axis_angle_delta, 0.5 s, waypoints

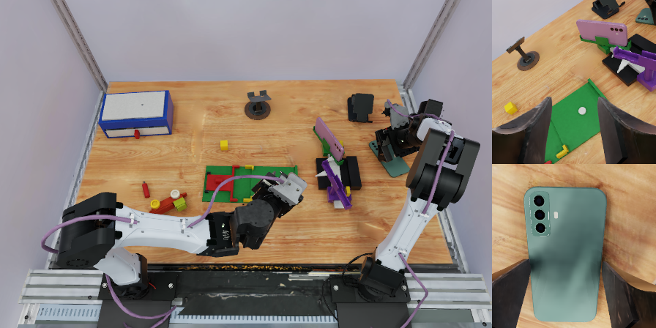R 422 -444 19, 46 19 -87, 38 -93 0, 70. L 206 -71 229, 87 -49 -9, -49 -81 -32, 42. Camera -196 -4 958, 52 2 -85, 1 -100 -2

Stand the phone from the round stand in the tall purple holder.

right position: -1.8 2.4 6.2; rotation: 0.23 0.81 -0.54 4.8; gripper: 3.0
left position: 0.0 0.0 0.0; rotation: -0.66 0.56 0.49 0.4; gripper: 4.3
